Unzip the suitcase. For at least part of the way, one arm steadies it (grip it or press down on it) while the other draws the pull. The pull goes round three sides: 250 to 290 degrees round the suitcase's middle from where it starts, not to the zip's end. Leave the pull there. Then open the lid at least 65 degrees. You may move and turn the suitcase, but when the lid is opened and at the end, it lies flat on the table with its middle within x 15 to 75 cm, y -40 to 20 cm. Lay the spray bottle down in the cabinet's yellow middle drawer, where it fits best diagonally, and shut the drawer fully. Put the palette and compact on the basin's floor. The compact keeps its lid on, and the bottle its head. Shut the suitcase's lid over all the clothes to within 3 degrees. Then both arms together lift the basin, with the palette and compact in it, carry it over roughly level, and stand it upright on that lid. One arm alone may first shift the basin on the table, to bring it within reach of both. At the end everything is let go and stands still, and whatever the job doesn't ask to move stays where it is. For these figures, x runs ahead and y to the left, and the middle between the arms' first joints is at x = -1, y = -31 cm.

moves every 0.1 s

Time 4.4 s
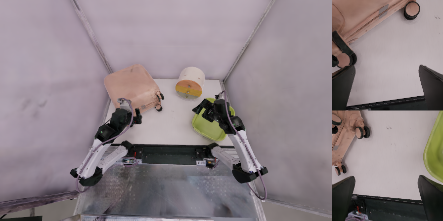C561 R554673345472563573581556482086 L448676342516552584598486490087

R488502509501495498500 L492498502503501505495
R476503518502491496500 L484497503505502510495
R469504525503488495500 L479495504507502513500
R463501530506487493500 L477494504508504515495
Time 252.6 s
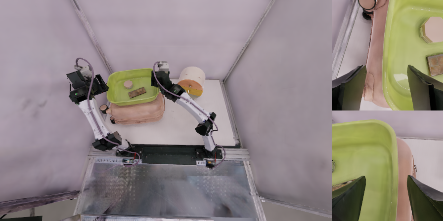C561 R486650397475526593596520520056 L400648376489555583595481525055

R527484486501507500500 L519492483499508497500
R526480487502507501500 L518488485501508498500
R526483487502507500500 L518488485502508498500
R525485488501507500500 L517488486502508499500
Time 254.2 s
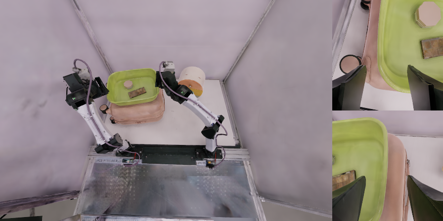C561 R493645391475527593596520520056 L404644367490557582595480525055

R515493498502507500500 L510496501502508499500
R514493498502507500500 L510496501502508499500
R511493498502505501500 L510496501502508499500
R507495499501504501500 L510495501502508498500
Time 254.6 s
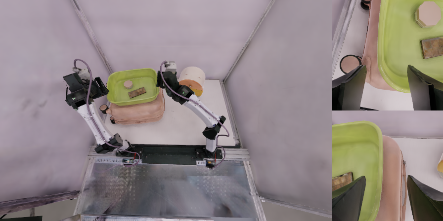C561 R496643390478525594597520517056 L404644367490557582595480525055

R504500501 L511496501502508498500
R502501502 L510496501502507498500
R501501502 L509498502502506498500
R501501502 L508498502502506498500
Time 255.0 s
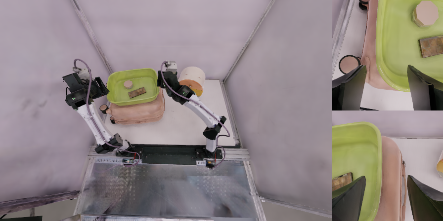C561 R496643390479525594597520516056 L404643367492556582595480523055

R501501502 L508498502502506499500
R501501501 L508498502501506499500
R501501502 L507498502501505499500
R501501502 L507498502501505499500
R501501501 L507498502501505498500
R501501501 L507498502501505498500
R501501502 L507498502501505498500
R501501501 L507498502502505499500
R501501501 L507498502502505499500
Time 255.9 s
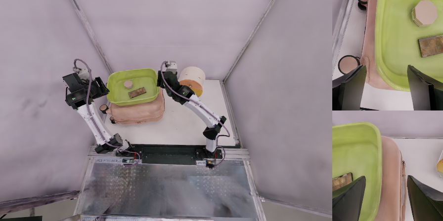C561 R496643390479525594597520516056 L405643367493556582595480522055

R501501501 L506498502501505499500
R501501501 L506498502501504499500
R501501501 L506498502501504499500
R501501502 L505499502501504499500
R501501502 L505499502501504499500
R501501501 L505499502501504499500
R501501501 L505499502501504499500
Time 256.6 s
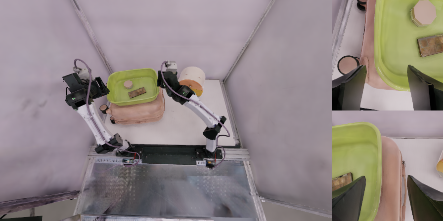C561 R496643390479525594597520516056 L405643367493556583595480522055

R501501501 L505499502501504499500
R501501501 L504499502501503499500
R501501502 L503499501
R501501501
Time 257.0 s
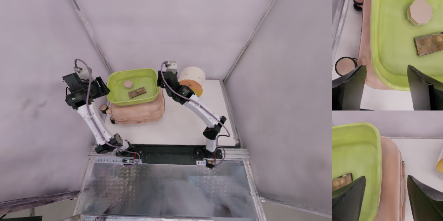C561 R496643390479525595597520516056 L406643367496555583596479519055

hold
hold
hold
hold
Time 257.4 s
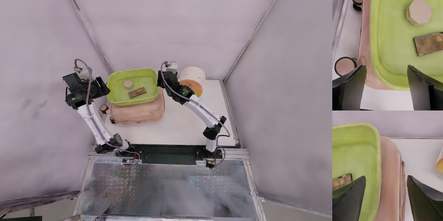C561 R496642390480525595597520515056 L406643367496555583596478519055

done
